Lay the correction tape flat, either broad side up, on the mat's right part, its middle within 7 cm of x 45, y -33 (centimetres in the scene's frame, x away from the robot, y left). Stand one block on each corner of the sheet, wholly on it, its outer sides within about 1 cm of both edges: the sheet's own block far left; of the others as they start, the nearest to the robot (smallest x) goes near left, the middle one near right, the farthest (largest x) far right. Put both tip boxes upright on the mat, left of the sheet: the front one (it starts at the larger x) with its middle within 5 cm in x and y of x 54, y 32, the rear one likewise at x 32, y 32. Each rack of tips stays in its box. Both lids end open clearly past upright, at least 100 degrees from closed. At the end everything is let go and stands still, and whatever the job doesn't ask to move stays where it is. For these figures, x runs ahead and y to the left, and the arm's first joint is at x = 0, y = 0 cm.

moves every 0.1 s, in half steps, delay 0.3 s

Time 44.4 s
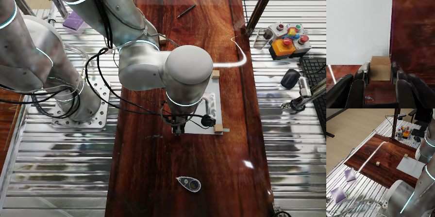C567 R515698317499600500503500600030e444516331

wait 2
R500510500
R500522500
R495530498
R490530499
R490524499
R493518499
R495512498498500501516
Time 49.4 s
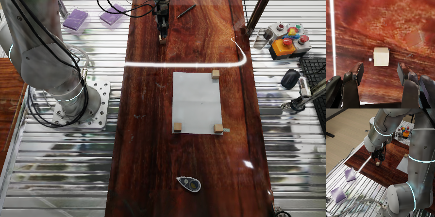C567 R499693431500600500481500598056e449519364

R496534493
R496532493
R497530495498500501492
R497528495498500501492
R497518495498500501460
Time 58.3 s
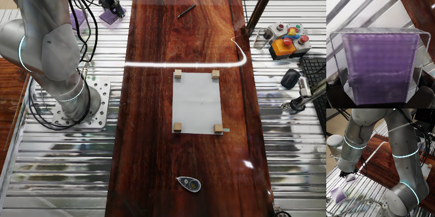C567 R436703466500600500421500561096e440525388

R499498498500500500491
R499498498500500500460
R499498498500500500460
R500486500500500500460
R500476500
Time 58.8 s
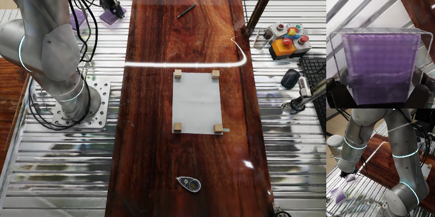C567 R436704466500600500421500561089e440525388

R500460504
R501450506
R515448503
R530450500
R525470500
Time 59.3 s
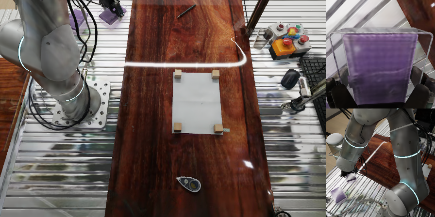C567 R437699465500600499421501561089e440523384

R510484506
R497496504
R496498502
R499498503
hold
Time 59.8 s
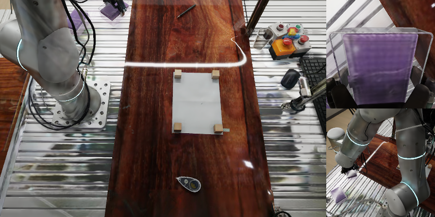C567 R441693464500600500421500561089e439520377

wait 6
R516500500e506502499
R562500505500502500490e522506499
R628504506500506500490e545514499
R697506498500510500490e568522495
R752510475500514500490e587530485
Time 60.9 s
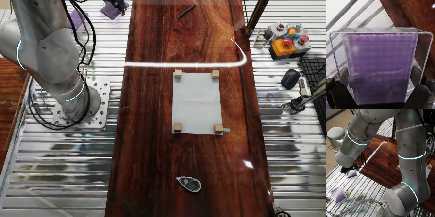C567 R442692465500600500420500560089e441520377

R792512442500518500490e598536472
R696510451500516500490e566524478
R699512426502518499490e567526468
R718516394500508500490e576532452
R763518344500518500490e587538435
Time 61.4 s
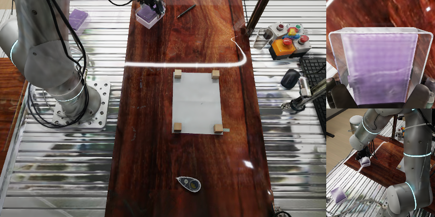C567 R490693459500600500423500563089e457525373

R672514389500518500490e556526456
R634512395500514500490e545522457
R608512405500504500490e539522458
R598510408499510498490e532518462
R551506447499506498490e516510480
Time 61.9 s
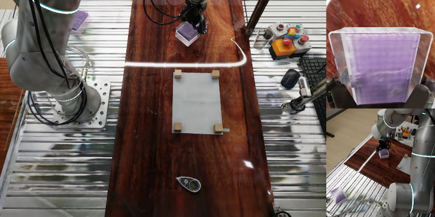C567 R535696435500600500427500569089e471531363

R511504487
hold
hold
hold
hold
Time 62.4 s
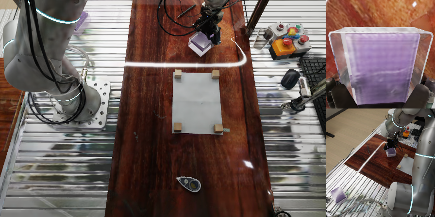C567 R549697422500600500429500571089e476534357

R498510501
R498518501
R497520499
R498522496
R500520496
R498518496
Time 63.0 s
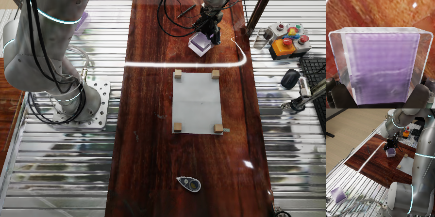C567 R549699423501600501429500570089e477535358

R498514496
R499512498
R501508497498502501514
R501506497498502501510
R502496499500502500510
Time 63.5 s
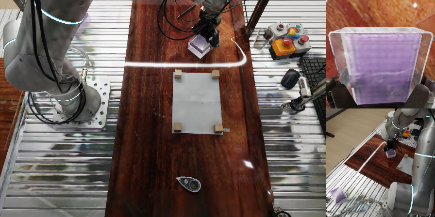C567 R549703423500600501429500570089e478536359

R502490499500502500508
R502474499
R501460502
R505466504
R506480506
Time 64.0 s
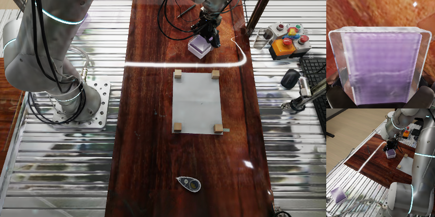C567 R549703422500600500429500570098e479536359

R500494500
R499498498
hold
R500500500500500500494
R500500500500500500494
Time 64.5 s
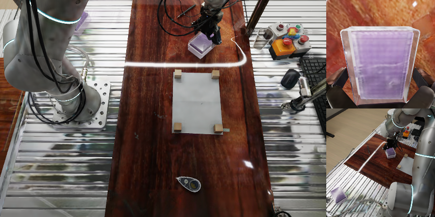C567 R549698423500600500429500571098e476534358

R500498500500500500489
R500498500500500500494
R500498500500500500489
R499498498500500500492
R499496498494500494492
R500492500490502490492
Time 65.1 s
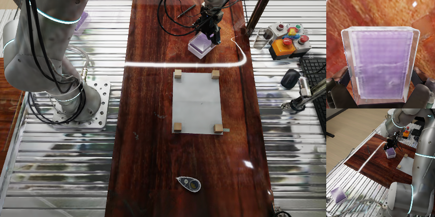C567 R549698423500600500429500570089e476534358

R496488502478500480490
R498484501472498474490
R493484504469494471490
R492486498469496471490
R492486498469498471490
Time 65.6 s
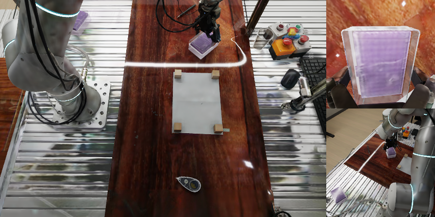C567 R550696422510599490431514571089e472532363

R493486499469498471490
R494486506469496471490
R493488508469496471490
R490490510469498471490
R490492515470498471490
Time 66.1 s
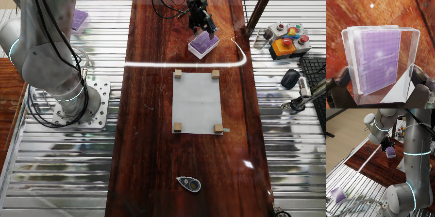C567 R549691422534587465439549563089e463531379

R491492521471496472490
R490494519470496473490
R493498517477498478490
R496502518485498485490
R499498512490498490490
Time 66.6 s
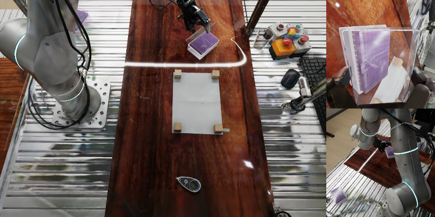C567 R547688422553564445455577546089e457537396

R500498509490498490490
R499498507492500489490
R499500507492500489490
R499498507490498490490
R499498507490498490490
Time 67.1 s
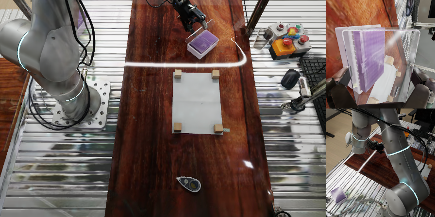C567 R546687424560550438464586535089e454544407

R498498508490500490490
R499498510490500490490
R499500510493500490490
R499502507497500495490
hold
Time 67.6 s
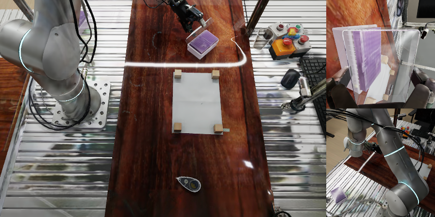C567 R546686425564540434471592527089e452550414

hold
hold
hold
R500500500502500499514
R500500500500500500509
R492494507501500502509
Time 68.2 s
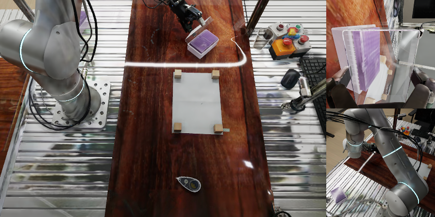C567 R545686426565536434474593525089e450552417

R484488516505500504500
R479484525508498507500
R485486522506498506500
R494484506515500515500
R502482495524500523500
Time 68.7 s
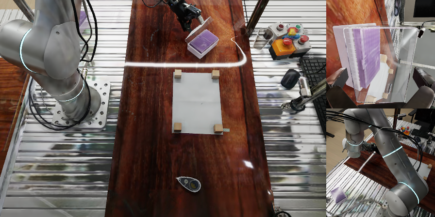C567 R544685427565538434473592527098e450551415

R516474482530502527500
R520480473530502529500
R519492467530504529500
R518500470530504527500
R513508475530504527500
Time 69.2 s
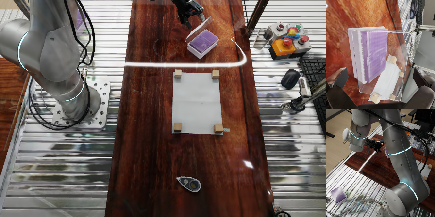C567 R543684430557560444456580542098e453539401

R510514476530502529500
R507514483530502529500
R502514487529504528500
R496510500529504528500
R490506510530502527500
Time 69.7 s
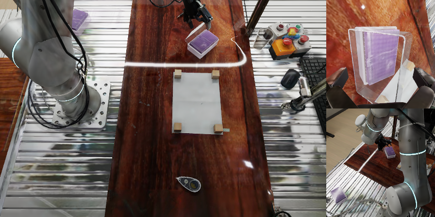C567 R545687427537585463439552559098e458530382

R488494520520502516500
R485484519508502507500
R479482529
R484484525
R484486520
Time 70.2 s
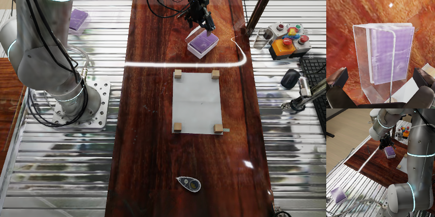C567 R543689427518597481432526569098e463528370

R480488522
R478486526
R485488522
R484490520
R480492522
